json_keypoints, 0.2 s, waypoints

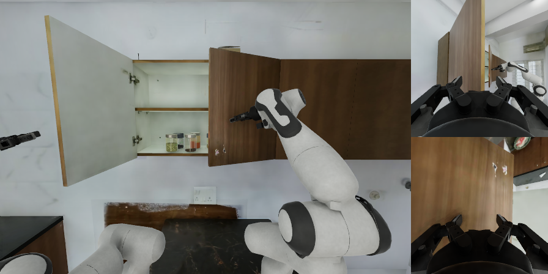R 310 -176 889, 73 62 -30, -66 75 -6, 85. L 17 598 848, 56 -78 28, -81 -59 1, 85. Camera -577 21 919, 99 -3 -14, -3 -100 0
{"right": {"points": [222.8, -249.8, 924.9, 344.7, -214.9, 892.1, 275.7, -136.5, 885.8]}, "left": {"points": [-50.6, 690.9, 814.3, -25.3, 566.9, 848.1, 59.6, 628.3, 847.5]}}

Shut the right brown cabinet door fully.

{"right": {"points": [279.5, -239.0, 918.1, 402.5, -211.1, 883.1, 338.3, -128.2, 880.6]}, "left": {"points": [28.2, 721.6, 813.9, 39.4, 597.5, 854.3, 130.9, 648.7, 849.9]}}
